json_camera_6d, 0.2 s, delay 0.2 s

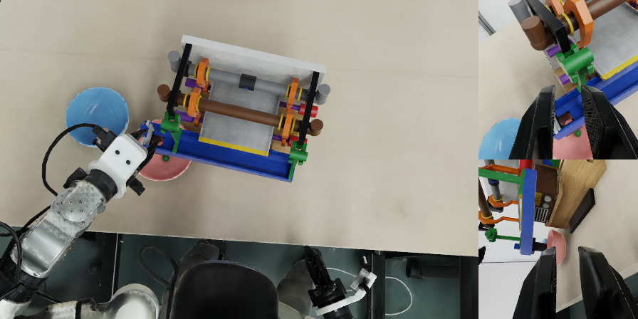R 127 170 823, -35 -87 36, 24 28 93, 17. L -144 -33 722, 48 -62 62, 74 67 10, 21. Camera 940, 0 -26 -97
{"right": {"position": [0.127, 0.170, 0.823], "rotation": [0.904, -0.413, -0.109, 0.241, 0.283, 0.928], "gripper": 0.017}, "left": {"position": [-0.144, -0.033, 0.722], "rotation": [0.475, -0.409, -0.779, 0.739, 0.667, 0.100], "gripper": 0.021}}

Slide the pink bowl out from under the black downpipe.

{"right": {"position": [0.126, 0.170, 0.823], "rotation": [0.904, -0.414, -0.108, 0.241, 0.283, 0.928], "gripper": 0.017}, "left": {"position": [-0.202, -0.021, 0.758], "rotation": [0.525, -0.566, -0.635, 0.745, 0.666, 0.021], "gripper": 0.020}}
